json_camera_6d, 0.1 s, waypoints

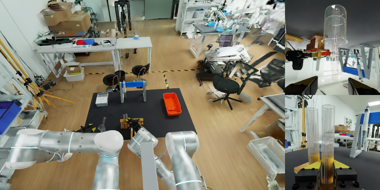R -155 249 1337, -69 -48 54, 72 -51 47, 18. L -461 298 1222, 77 -37 53, -64 -55 54, 44. Camera 1243, -1 -69 -72
{"right": {"position": [-0.155, 0.249, 1.337], "rotation": [-0.051, -0.714, -0.698, 0.719, -0.512, 0.470], "gripper": 0.018}, "left": {"position": [-0.461, 0.298, 1.222], "rotation": [-0.095, 0.748, 0.657, -0.636, -0.553, 0.538], "gripper": 0.044}}

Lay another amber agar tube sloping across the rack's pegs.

{"right": {"position": [-0.155, 0.248, 1.334], "rotation": [-0.052, -0.721, -0.691, 0.718, -0.508, 0.476], "gripper": 0.000}, "left": {"position": [-0.461, 0.299, 1.221], "rotation": [-0.094, 0.747, 0.658, -0.635, -0.554, 0.538], "gripper": 0.045}}
